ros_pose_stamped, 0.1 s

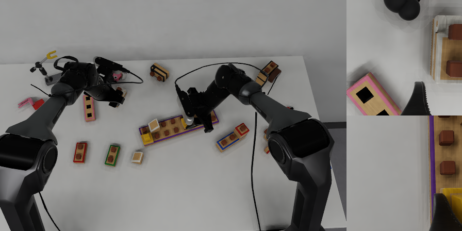R 358 -68 58, -13 46 -88, 96 28 1, 31. L 454 177 61, 22 -12 -97, -48 -88 0, 59. Camera 5 1 853, 43 -3 -90, -6 -100 1
right_pose: {position: {x: 0.3585, y: -0.0678, z: 0.0584}, orientation: {x: -0.580, y: -0.776, z: -0.150, w: 0.195}}
right_gripper: {position: 0.0308}
left_pose: {position: {x: 0.4537, y: 0.1765, z: 0.0610}, orientation: {x: 0.961, y: -0.246, z: 0.122, w: 0.032}}
left_gripper: {position: 0.0592}

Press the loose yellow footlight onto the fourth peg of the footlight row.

right_pose: {position: {x: 0.3557, y: -0.0644, z: 0.0495}, orientation: {x: -0.579, y: -0.774, z: -0.151, w: 0.207}}
right_gripper: {position: 0.0191}
left_pose: {position: {x: 0.4595, y: 0.1727, z: 0.0599}, orientation: {x: 0.959, y: -0.249, z: 0.132, w: 0.036}}
left_gripper: {position: 0.0584}
